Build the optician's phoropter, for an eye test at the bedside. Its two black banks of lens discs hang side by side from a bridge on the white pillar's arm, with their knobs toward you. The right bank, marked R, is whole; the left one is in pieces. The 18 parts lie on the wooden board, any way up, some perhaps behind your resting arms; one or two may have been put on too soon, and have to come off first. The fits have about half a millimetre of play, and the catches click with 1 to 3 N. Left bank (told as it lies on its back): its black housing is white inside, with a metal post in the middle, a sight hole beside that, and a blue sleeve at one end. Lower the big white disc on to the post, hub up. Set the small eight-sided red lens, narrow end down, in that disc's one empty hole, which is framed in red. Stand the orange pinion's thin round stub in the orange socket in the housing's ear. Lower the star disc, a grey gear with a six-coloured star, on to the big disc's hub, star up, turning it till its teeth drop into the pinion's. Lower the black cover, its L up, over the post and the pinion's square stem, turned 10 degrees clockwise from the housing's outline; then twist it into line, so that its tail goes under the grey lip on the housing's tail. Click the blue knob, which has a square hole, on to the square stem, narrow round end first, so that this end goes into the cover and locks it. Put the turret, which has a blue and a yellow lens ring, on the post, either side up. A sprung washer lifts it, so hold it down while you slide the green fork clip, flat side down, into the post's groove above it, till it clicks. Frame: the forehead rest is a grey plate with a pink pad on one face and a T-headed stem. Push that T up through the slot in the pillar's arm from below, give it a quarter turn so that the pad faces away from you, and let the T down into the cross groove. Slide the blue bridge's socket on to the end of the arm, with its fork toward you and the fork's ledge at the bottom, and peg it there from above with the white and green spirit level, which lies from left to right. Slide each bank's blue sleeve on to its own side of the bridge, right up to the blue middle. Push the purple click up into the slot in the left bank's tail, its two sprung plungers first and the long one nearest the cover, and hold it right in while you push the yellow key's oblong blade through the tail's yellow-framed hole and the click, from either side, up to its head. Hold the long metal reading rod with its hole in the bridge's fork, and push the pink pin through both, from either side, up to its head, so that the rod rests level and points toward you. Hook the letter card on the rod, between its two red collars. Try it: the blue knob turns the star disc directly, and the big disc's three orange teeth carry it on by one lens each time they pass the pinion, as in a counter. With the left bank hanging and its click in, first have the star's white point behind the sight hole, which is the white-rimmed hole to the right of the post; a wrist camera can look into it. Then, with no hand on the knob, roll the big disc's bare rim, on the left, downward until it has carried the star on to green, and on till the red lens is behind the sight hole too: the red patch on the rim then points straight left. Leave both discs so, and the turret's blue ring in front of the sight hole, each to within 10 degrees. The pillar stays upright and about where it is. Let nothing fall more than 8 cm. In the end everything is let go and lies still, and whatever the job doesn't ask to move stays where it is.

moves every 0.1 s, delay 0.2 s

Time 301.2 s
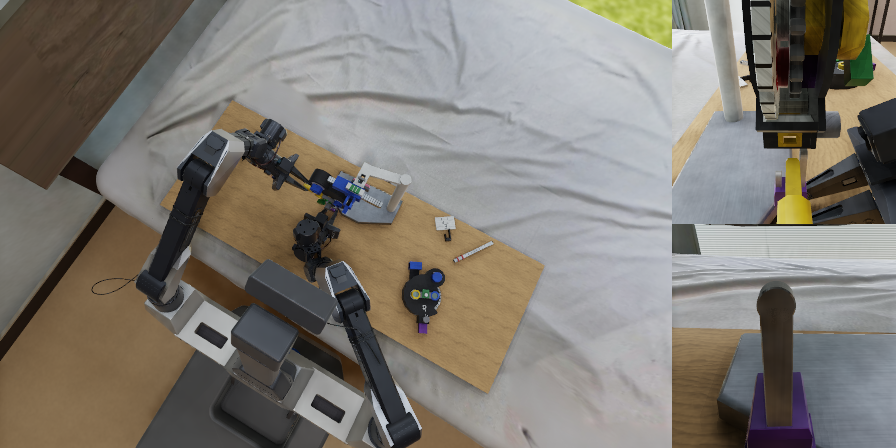C577 R499798333542542580589498455024 L480774341577550460454499411014

R505501501
R505501501
R505500501
R505500500
R505501500
R505501501
R505501501
R505500500
R504500500
R504500501
R504501501
R504501500
R503497500
R502494501
R501493501
R501489501
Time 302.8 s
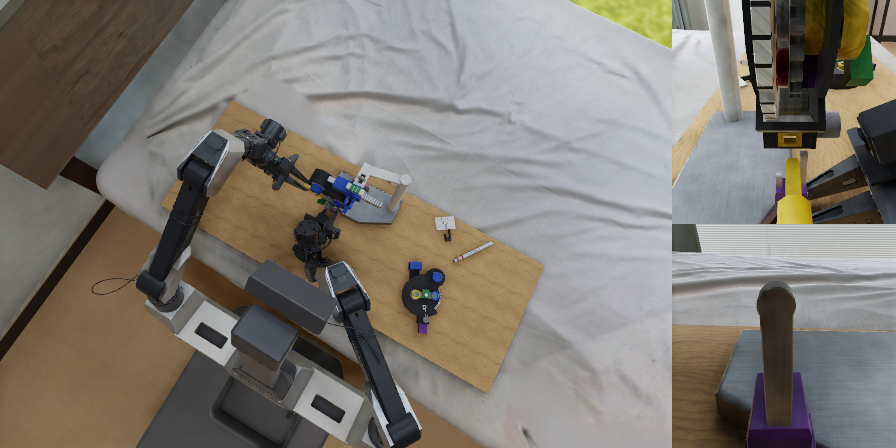C577 R499798333542543580589498455024 L480774341577550460454499411014

R500487501
R499486502
R498485502
R498483503503501500490
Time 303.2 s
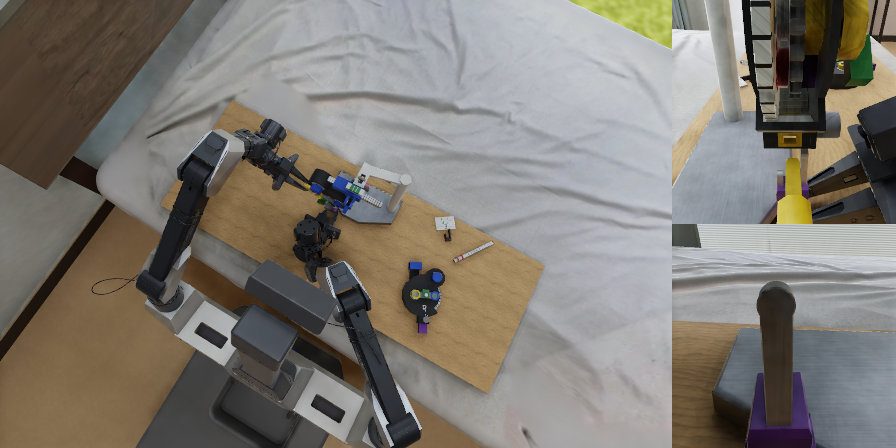C577 R499798332542544579589495455024 L480774341577550460454499411014

R500500500500500500490
R500500500
hold
hold
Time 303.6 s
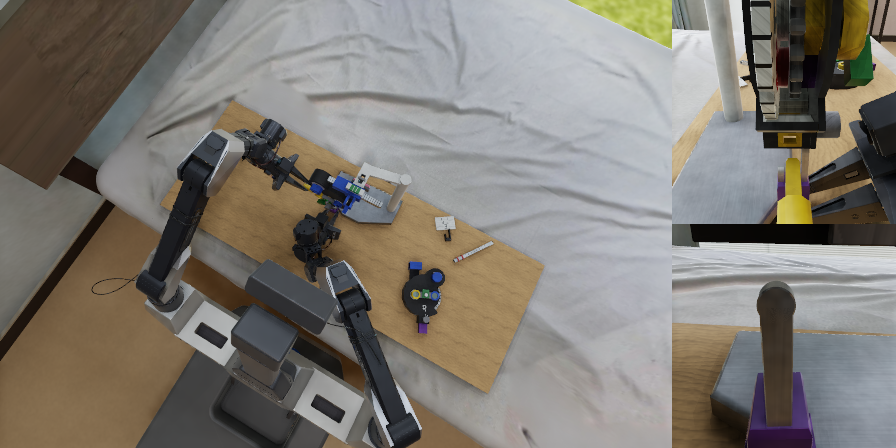C577 R499797332543544579589495455024 L480774341577550460454499411014

R497500500
R495502500500499500490
R494503499
R492502500500498500490
R490502499
R491501499
R491500499
R491499498
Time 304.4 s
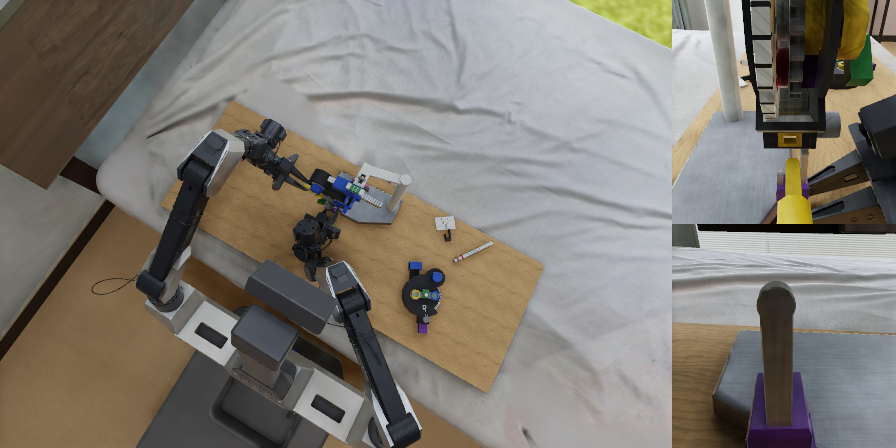C577 R499798332543544579589495455024 L480774341577550460454499411014

R491499499
R491499498
R491499498
R491499498
R494500499
R496500499
R497500499
R498500500
hold
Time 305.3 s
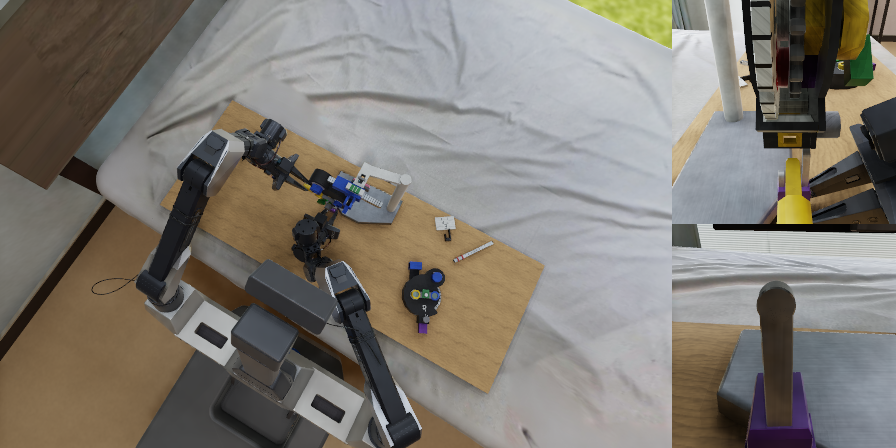C577 R499798332542544579589495455024 L480774341577550460454499411014

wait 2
R503501501501500501490
R506501502
R508501502
R507501503502501501490
R509500504503502501490
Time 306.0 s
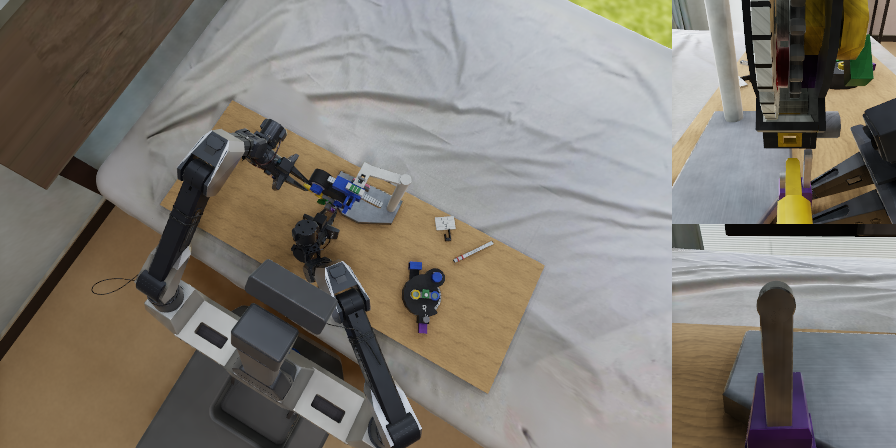C577 R498797332541544580590496456024 L480774341577550460454499411014

R507501502
R505502501
R505501501
R505501501
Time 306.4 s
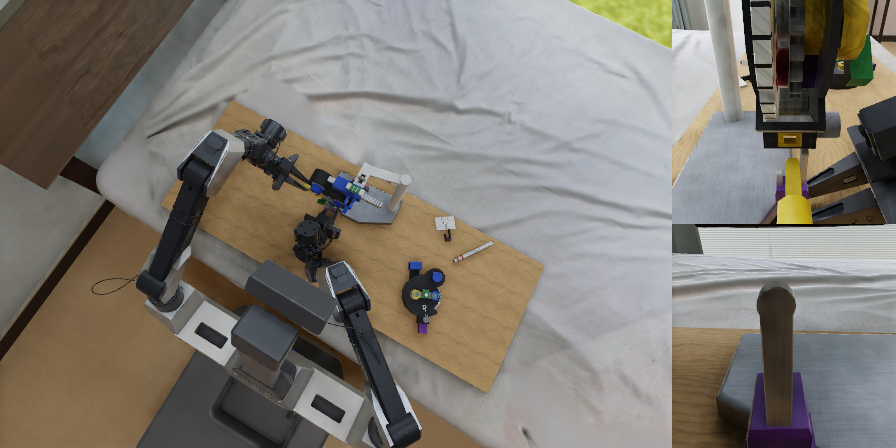C577 R499798333541543581590498455024 L480774341577550460454499411014

R505500502
R505500501
R505500501
R504500501
R504500501
R504500501
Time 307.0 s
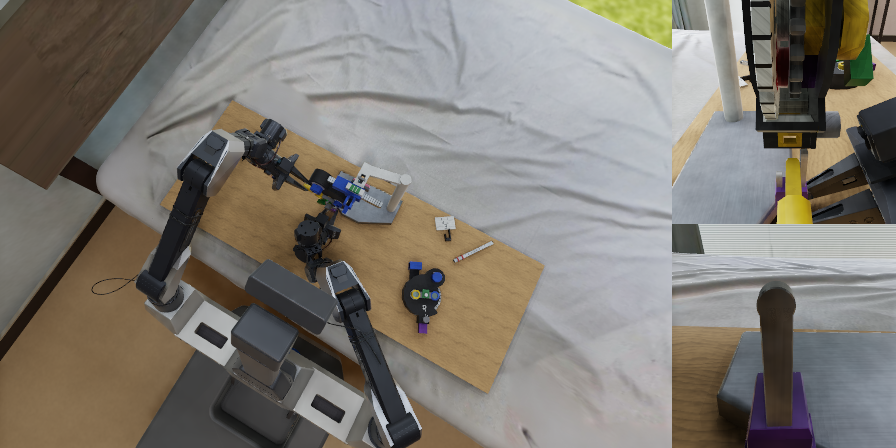C577 R499798333541543581590498456024 L480774341577550460454499411014

R504500501
R504500501
R504500501
R503497501
R502494501
R502493501
R501492500
R500500500
R500500500500500500490
R499500499
hold
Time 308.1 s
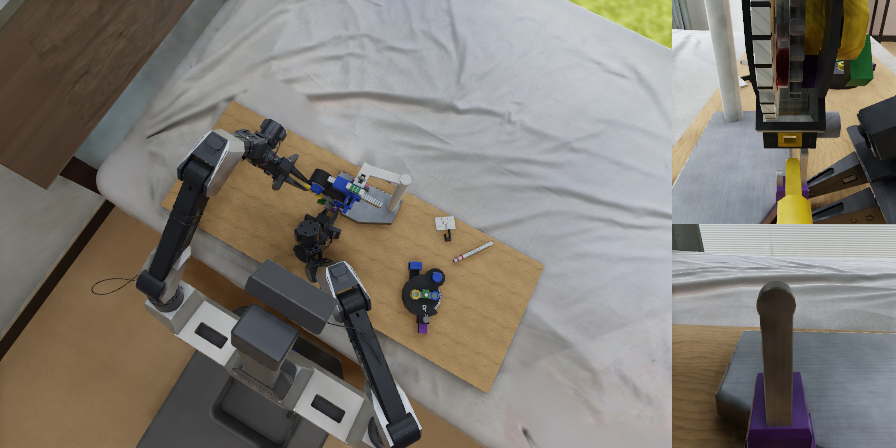C577 R499798332541543581590497456024 L480774341577550460454499411014

hold
R496493502501501501490
R493488505
R492491504
R491494502
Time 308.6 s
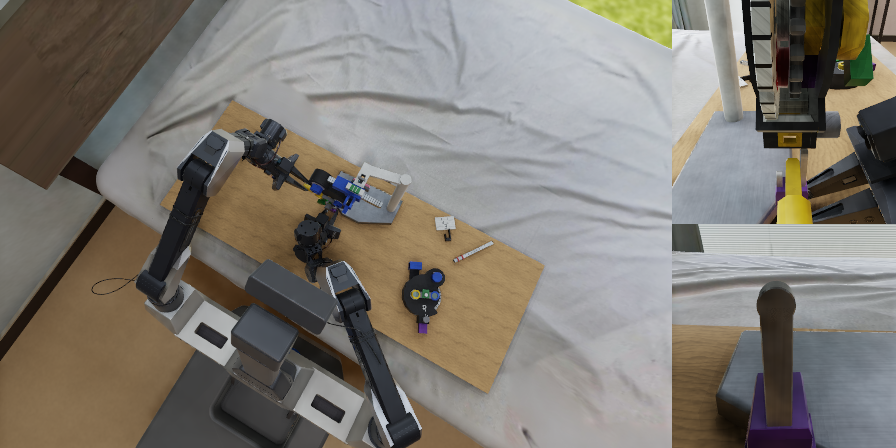C577 R499798333541543580590497456024 L480774341577550460454499411014

R492496500
R492497498
R492496498
R493494498
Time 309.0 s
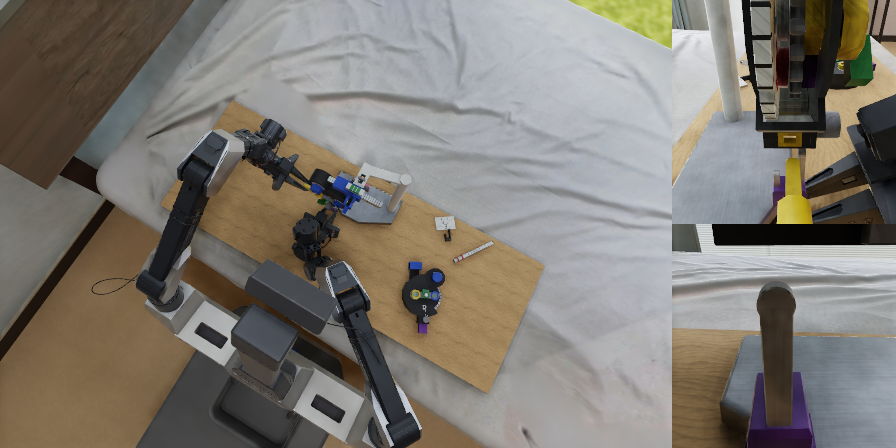C577 R498797333542543580589497455024 L480774341577550460454499411014

R495494499
R497495499
R498495501
R498495502
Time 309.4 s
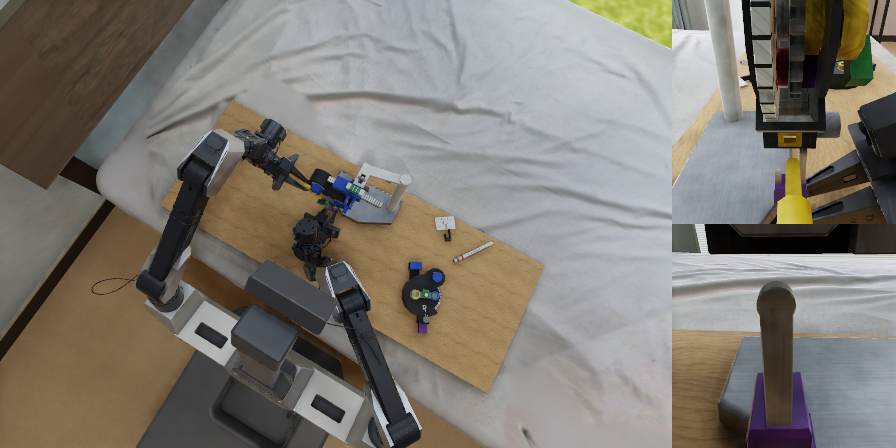C577 R499797333542543580589497455024 L480774341577550460454499411014

R498498502
R498501502
R496500502
R494500502
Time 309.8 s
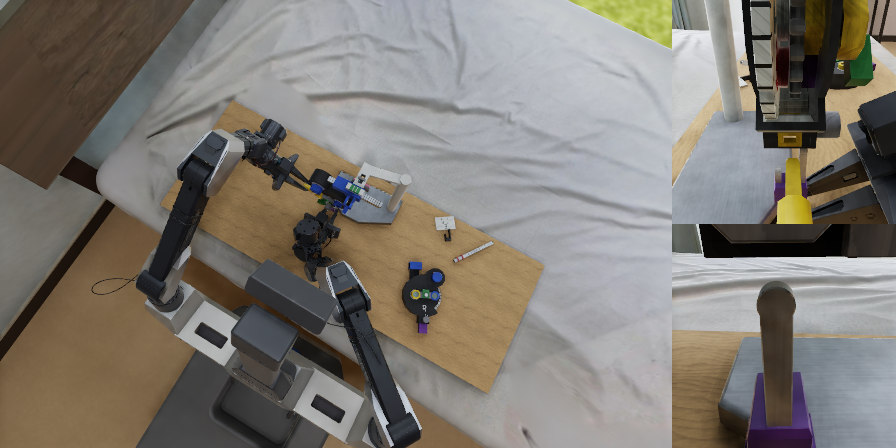C577 R499797333541543580589498455024 L480774341577550460454499411014

R493499501
R491498499
R492496498
R492494497
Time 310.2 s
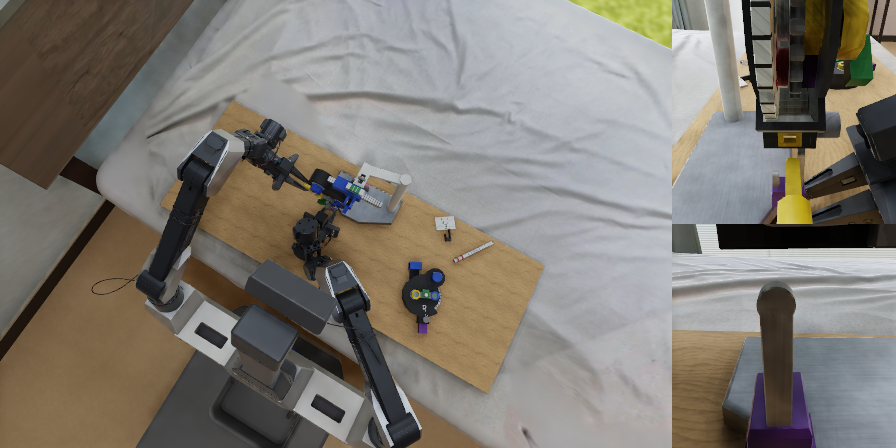C577 R498797334542543580589498455024 L480774341577550460454499411014

R494495498
R497495501
R497496501
R497496501
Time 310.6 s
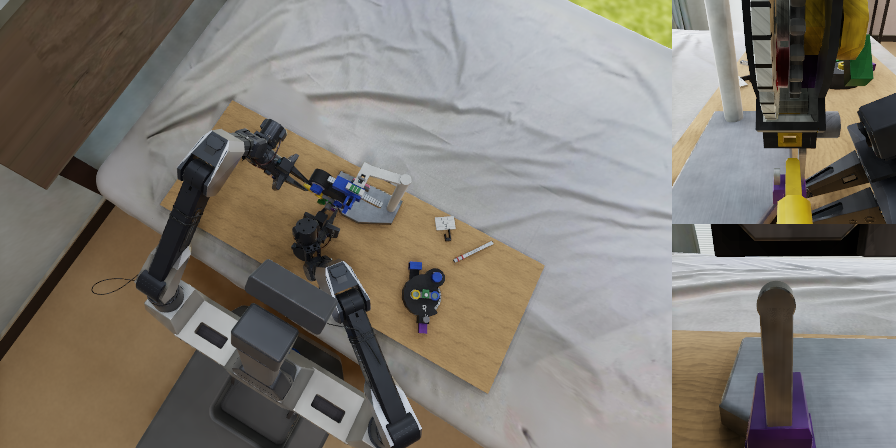C577 R498797333542543580589497454024 L480774341577550460454499411014

R497496501
R497496501
R497496501
R497497500
R497497500
R497497500
R497498500
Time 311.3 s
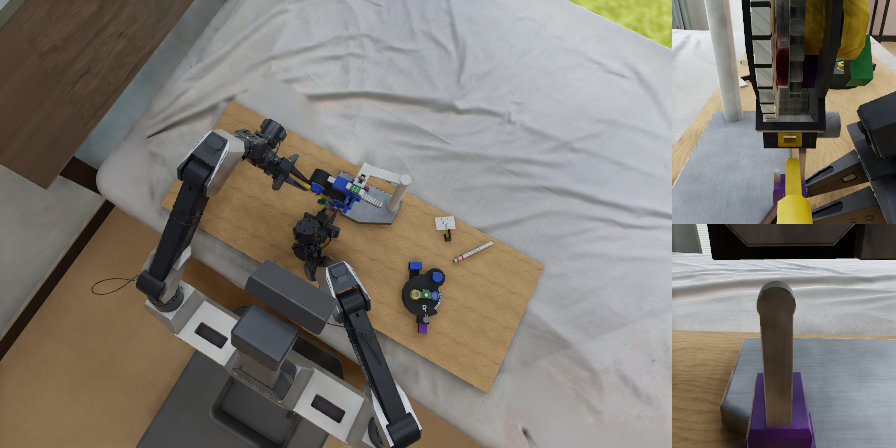C577 R498797333541543580589498455024 L480774341577550460454499411014

R497500500
R497502499
R497503499
R498503499
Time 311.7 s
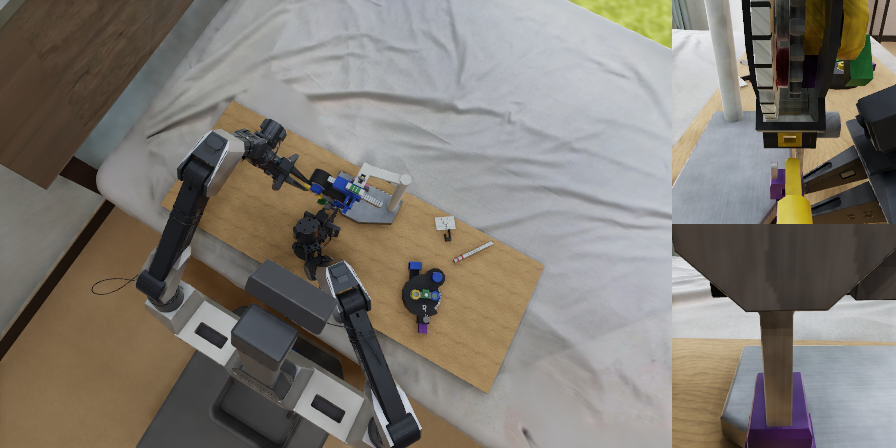C577 R499795334542542580589498455024 L480774341577550460454499411014

R499502499
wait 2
R500499499
R500497498
R499494498
R498491500
R498489501
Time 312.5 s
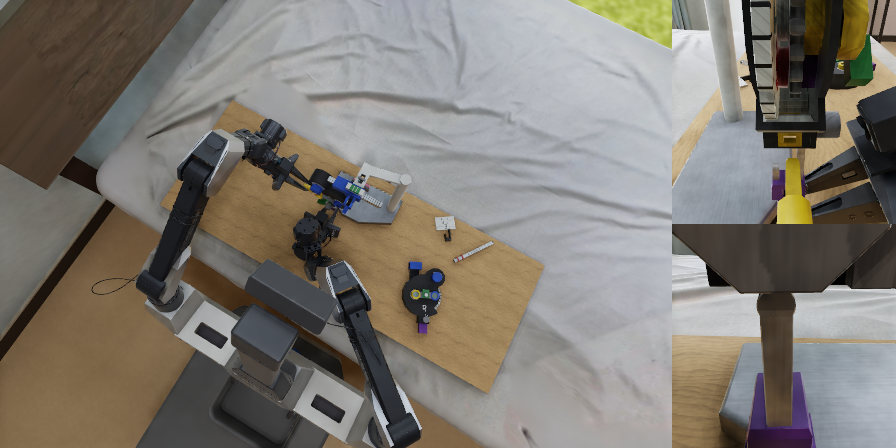C577 R499796333542543580589498455024 L480774341577550460454499411014

R498490500
R500491499500501500490
R500491499
R500490500
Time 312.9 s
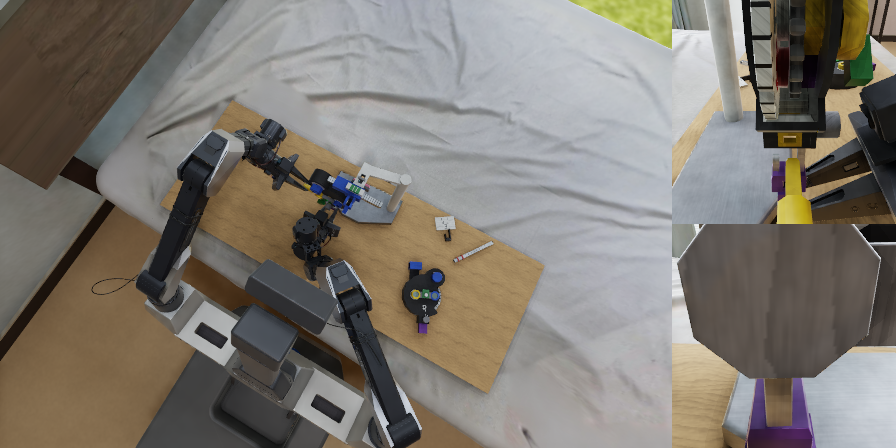C577 R499793333542543580589498455024 L480774341577550460454499411014

R500489500
R500491500
R500490500499500500490
R500490499
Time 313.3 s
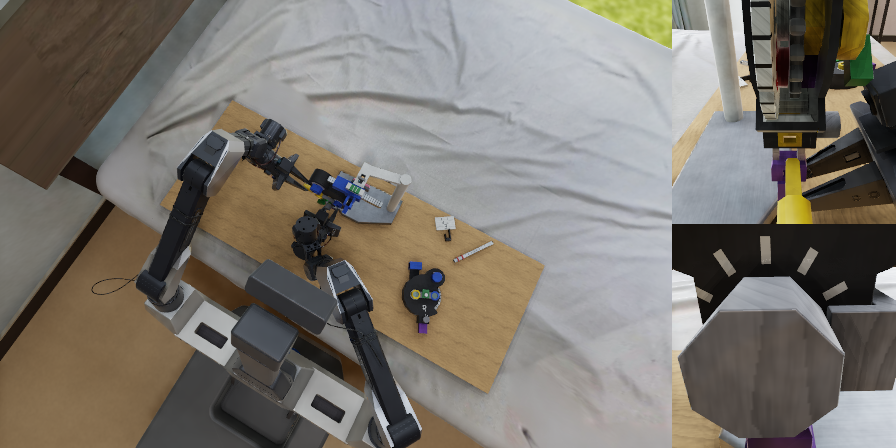C577 R499790333543543580589498454024 L480774341577550460454499411014

R500490500
R500490500
R500491500
R500491499
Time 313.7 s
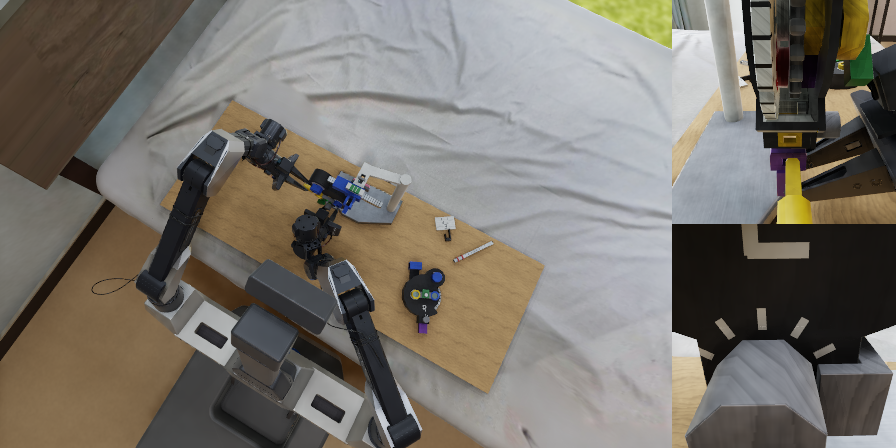C577 R500788333543544579589498454024 L480774341577550460454499411014

R499491500500501500490
R499492500
R498493500
R499492501
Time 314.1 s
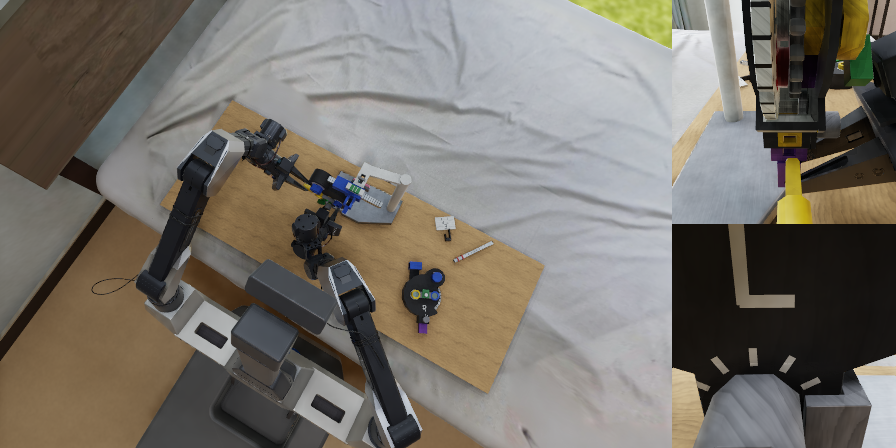C577 R500786332543544579588497453024 L480774341577550460454499411014

R499493500
R499495500
R499496500
R499497500
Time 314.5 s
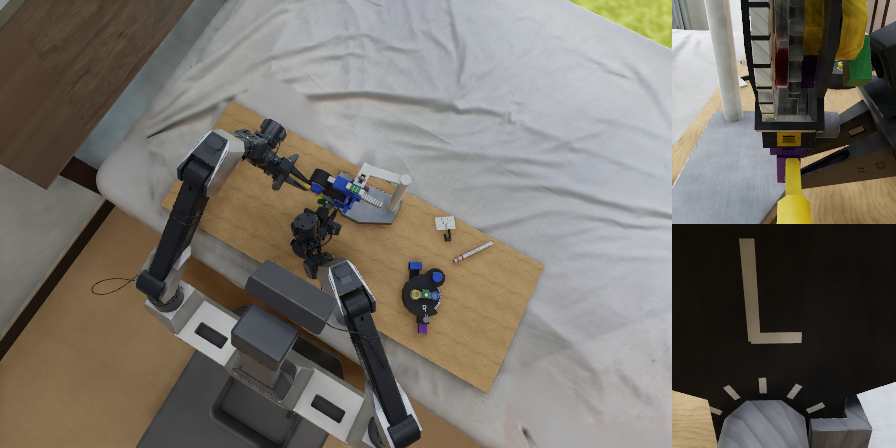C577 R500784333543544579588497453024 L480774341577550460454499411014

R499497500
R500497500
hold
hold
hold
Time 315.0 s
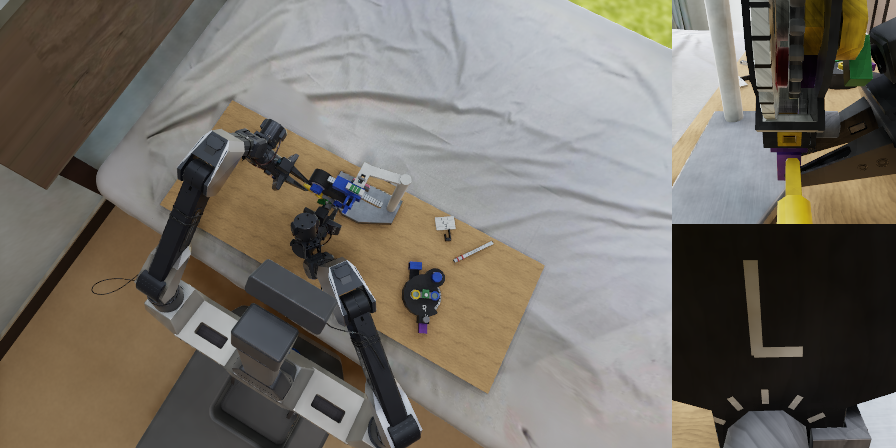C577 R500783333543544579588497453024 L480774341577550460454499411014

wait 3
R499499500
R500498500
R500497500
R500496500
R500497500
R499496501
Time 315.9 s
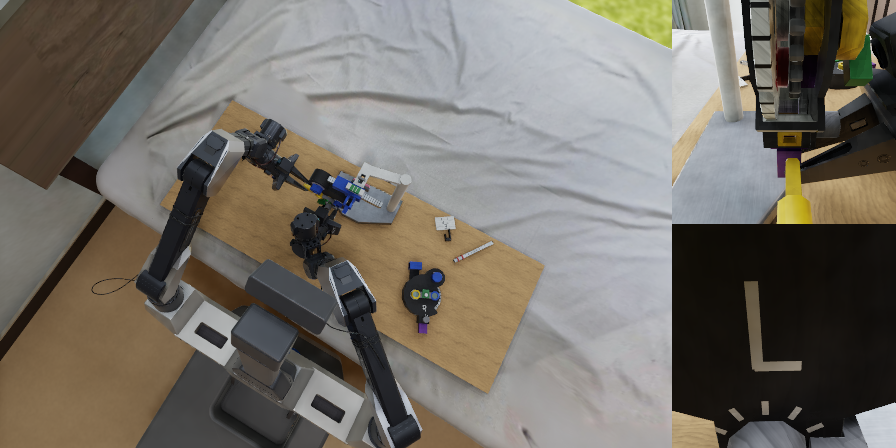C577 R500783333543544579588497453024 L480774341577550460454499411014

R499496501
R500496501
R500496501
R500495501
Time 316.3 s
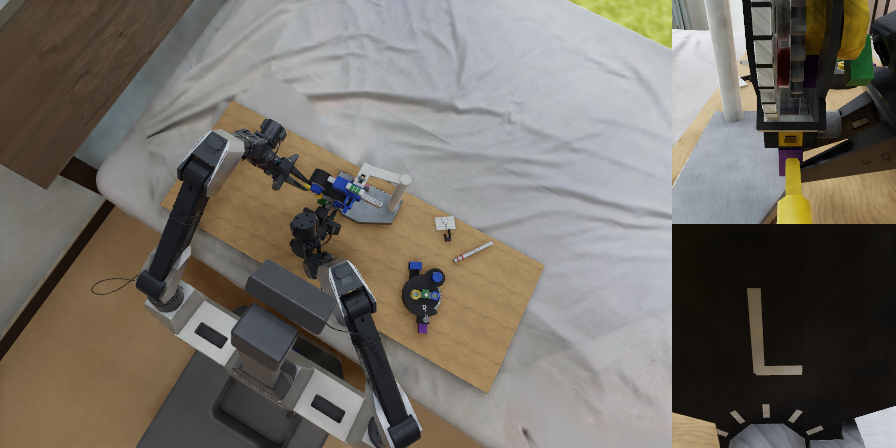C577 R499782332543544579588496453024 L480774341577550460454499411014

R500495500
R500495501
R500494501
R500494502
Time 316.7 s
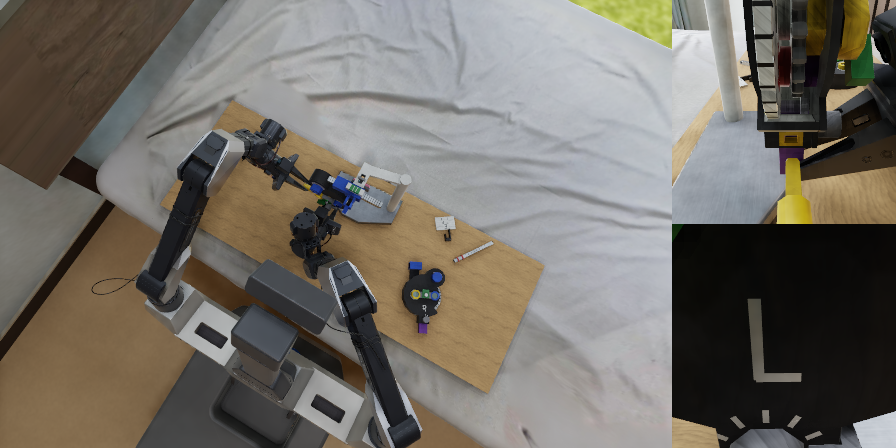C577 R499782332543545578589496454024 L480774341577550460454499411014

R500493502
R500492502
R500492502
R500491502
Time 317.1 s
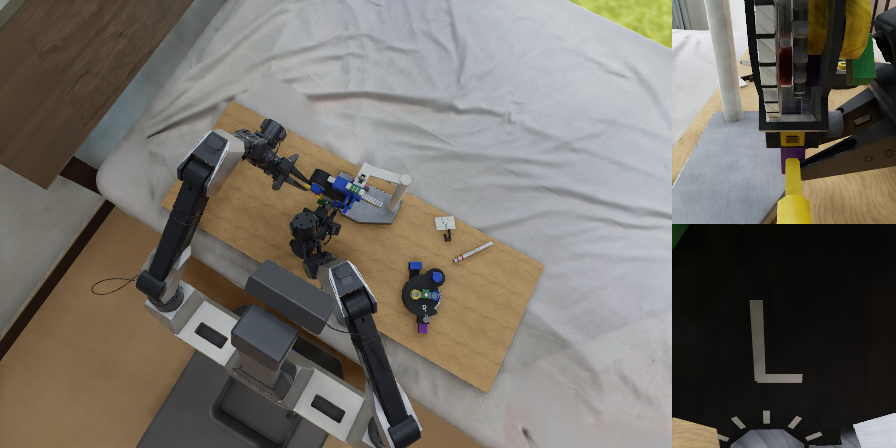C577 R499782332543545578589495454024 L480774341577550460454499411014

R501491503
R501491503
R501490503
R501490503
R501490503
R501491503
R502491503
R502491503
R502492503
R502492503
R502493503
R502494503
R502495503
R502496503 L502501498
R501497503 L505501496499500500490
R501498503 L506501494
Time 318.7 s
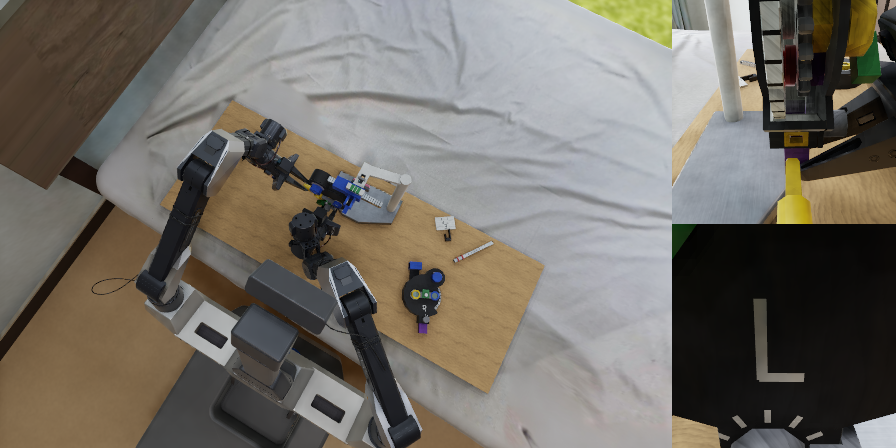C577 R499782331543546578589495454024 L480774341577550460454500411014

R501499503 L506501493498500500490
R501500502 L506501493
L505500495499501500490
R500501501 L503499497
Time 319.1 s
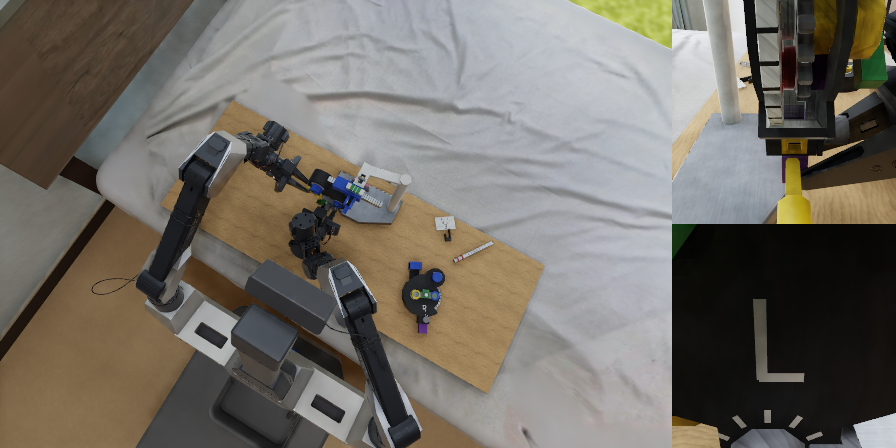C577 R499782332543545578589496454024 L482775340577549459454498411014

R500502501
R501503501
R500504501
R500504501
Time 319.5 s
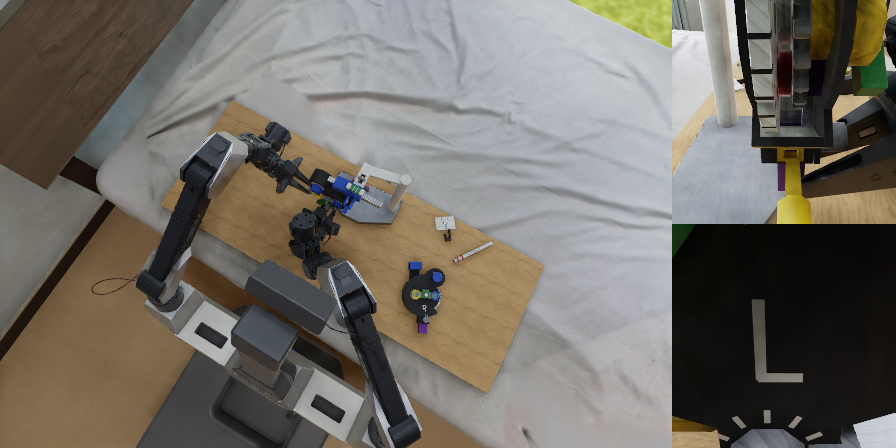C577 R499781332543545579589496454024 L483775338577549458454497411014

R499505501
R499505500
R499506500
R499507500
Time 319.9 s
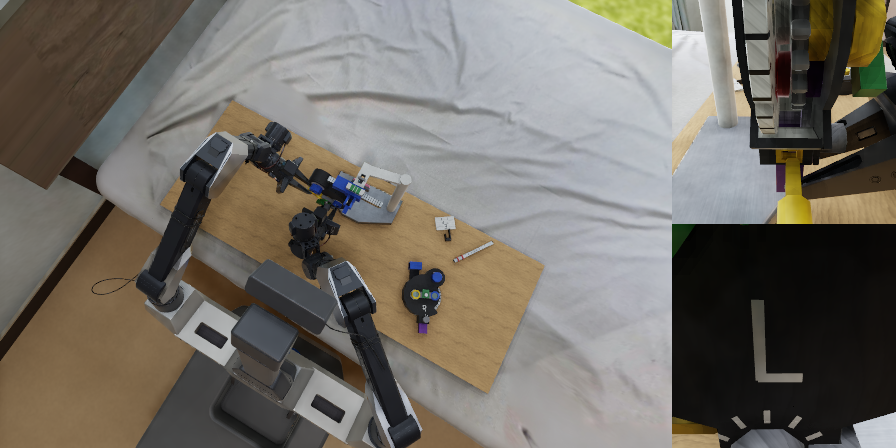C577 R499781332543544579589497454024 L483774338577548458454497411014

R499507499
R499507499
R499507499
R499507499 L500499501502500500490
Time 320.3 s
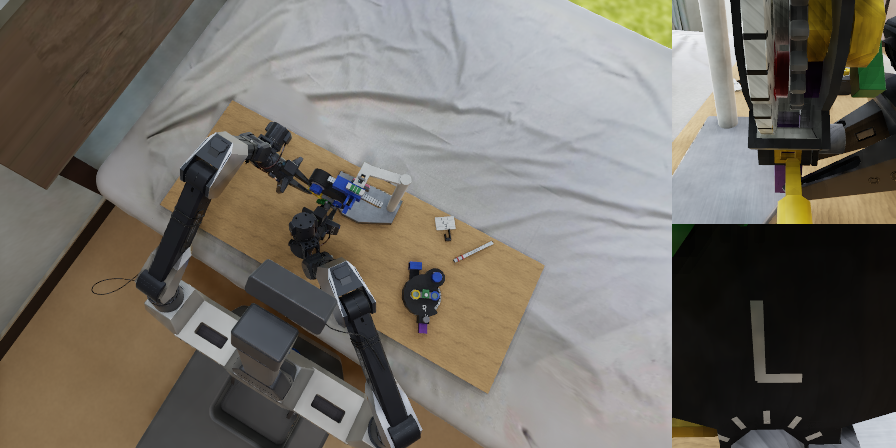C577 R499781332543544579588498453024 L483774338577548458454497411014

R499507499 L501498502504499500490
R499507498 L501498502503499500490
R499507498 L500497500
R499506498 L500498500
R499506498
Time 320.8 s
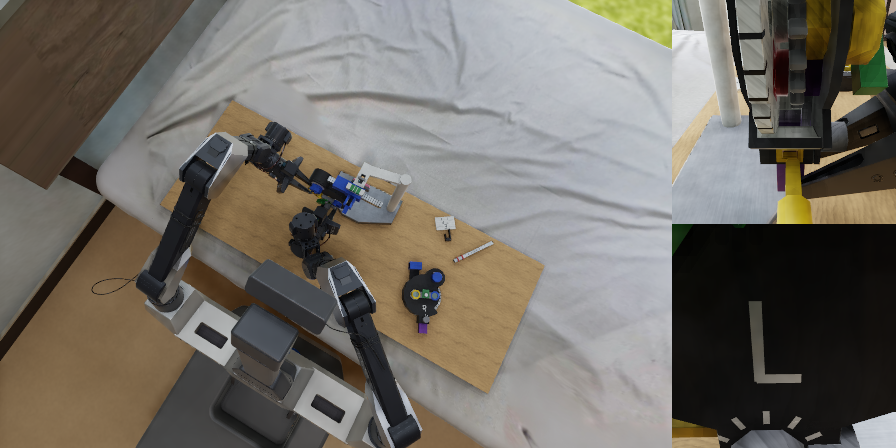C577 R499781333543543579588498453024 L483775339577550460454500411014

R499505498
R499505498
R499504498
R499503498
R499502498
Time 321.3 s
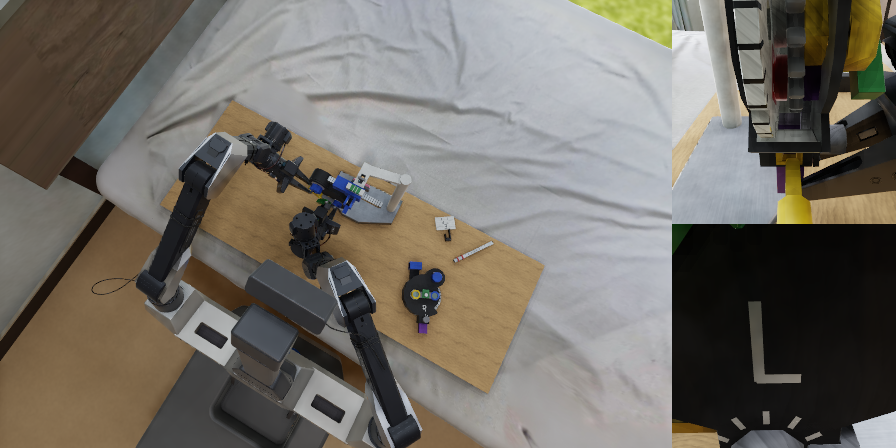C577 R499782333543543579588498453024 L483774339577550460454500411014

hold
R500501499
R500500499
R500497500 L499502501500500499490
R499494501501500500490 L499504503499500497490
R499494502 L499504503
R500495502 L498505502
R501495502 L498503502
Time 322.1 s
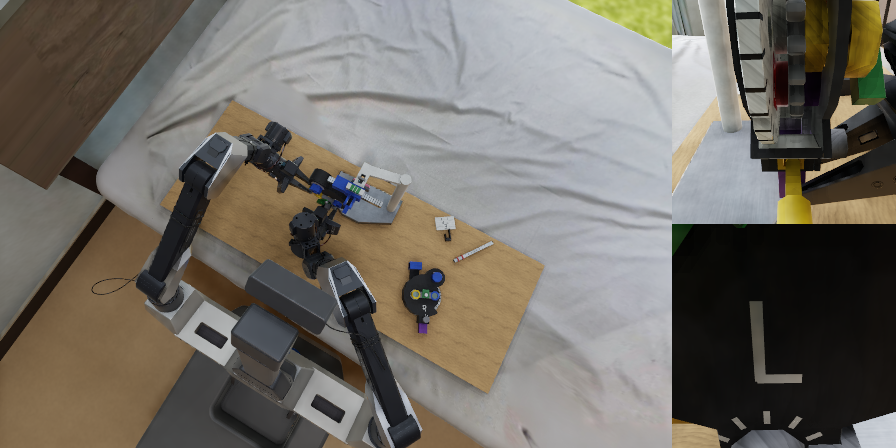C577 R499782332543544579588497453024 L484774339578548460454501411014

R501495502 L499501502
R500495502 L499501502
R500495502 L499501502
R501495502 L499501502
R501495502
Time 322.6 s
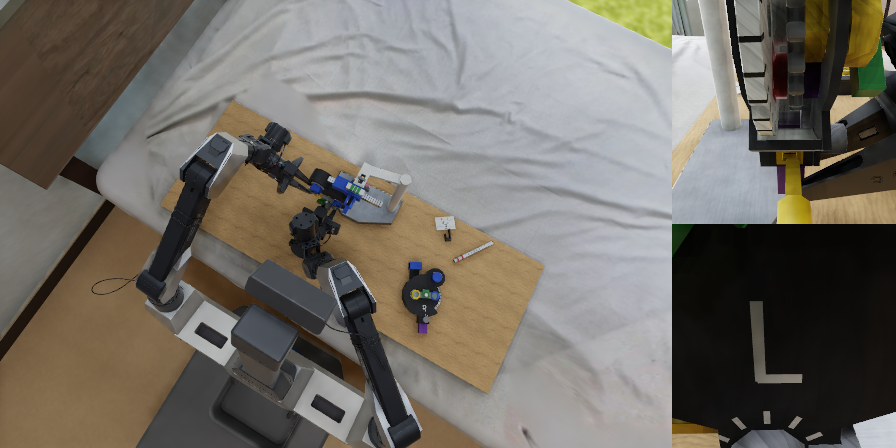C577 R499782332543544579589497454024 L484775339578548460454500411014

R501496501
R501496501
R501496501
R500496501
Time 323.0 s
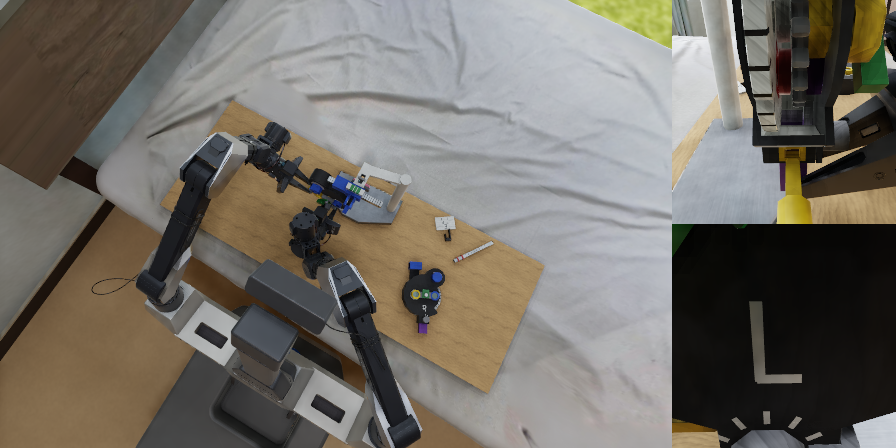C577 R499781332543544579589497454024 L483775339578548460454500411014

R501496501
R501496501 L501499499500500501490
R501496501 L502497498501501502490
R501497501 L503496498
R501497501 L503496498501500502490
R500497501 L504497497
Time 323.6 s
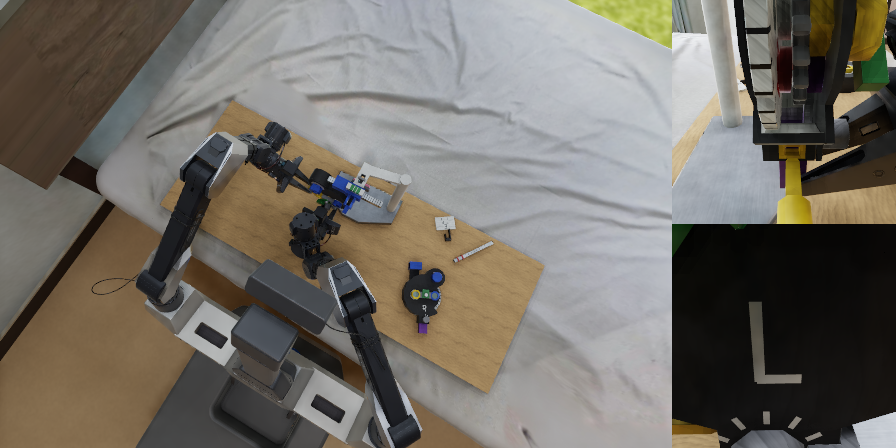C577 R499781332543544579589497454024 L483775339578548460454500411014

R500497501 L505496496
R501497501 L504498496
R501497501 L504498496
R500497501 L504498497
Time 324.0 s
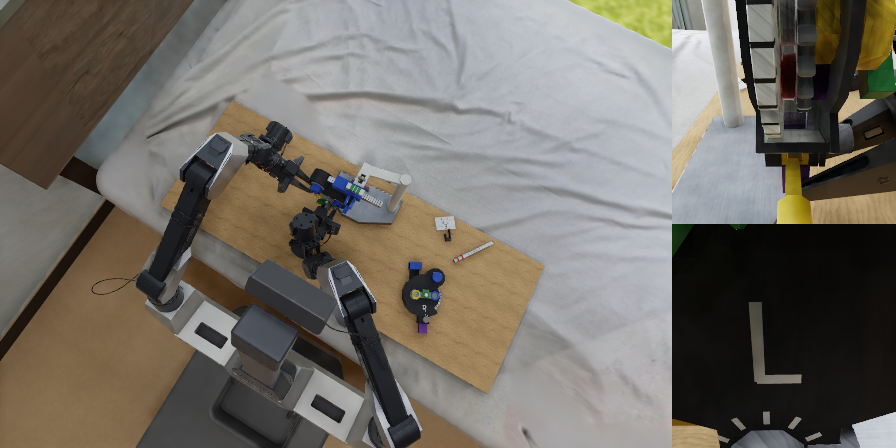C577 R499781332543544579589497454024 L484774339577550461454500411014

R500497501 L504499496
R500497501 L504499496
R500498501 L504499496
R500497501 L504499497
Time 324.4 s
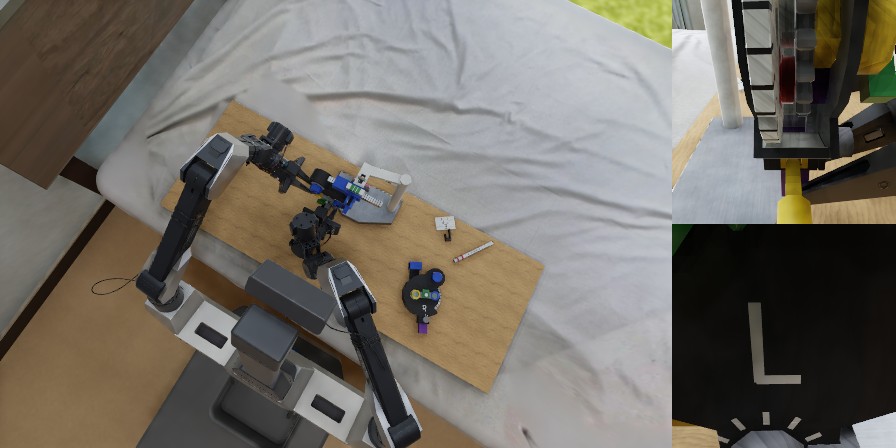C577 R499782332543544579588497453024 L485774339577550460455500411014

R499497501 L503499497
R499497501 L503499497
R500498501 L503499497
R499498501 L503499497
R499498501 L502499498
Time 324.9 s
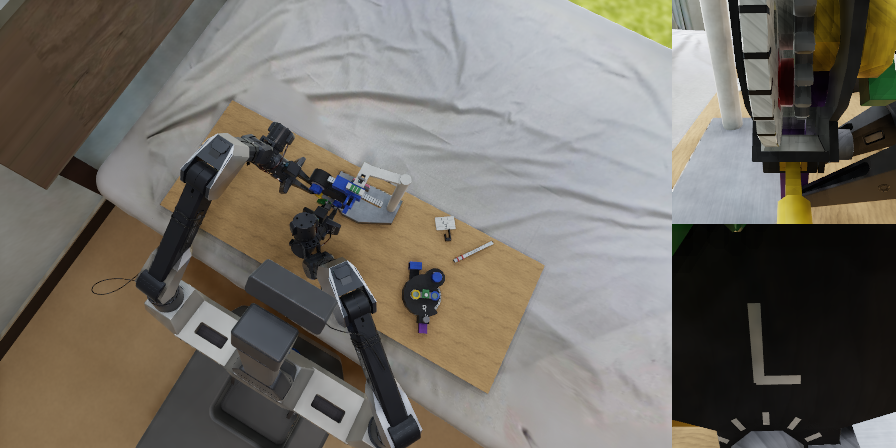C577 R499782332543544579588497453024 L485774338577550460455500411014

R500498501
R500498501
hold
L501500500
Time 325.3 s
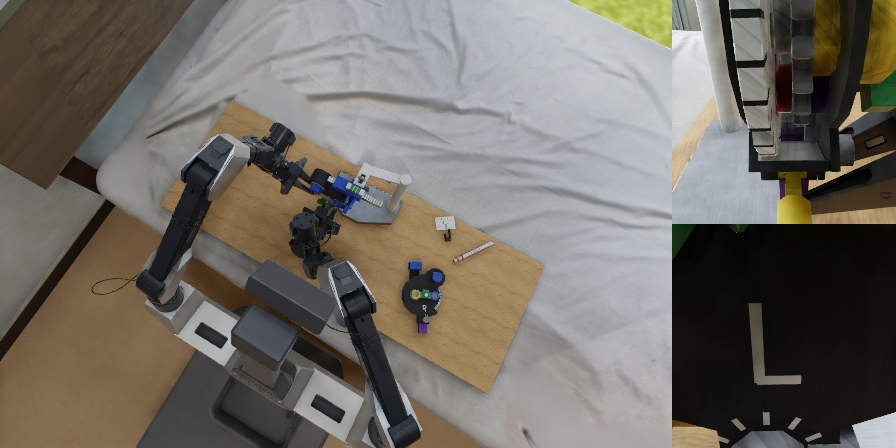C577 R499781332543544579588497453024 L486774338577550460454500411014

L503500498
L505500497
L507500496
L508499495
R499498501 L500500500500500500490
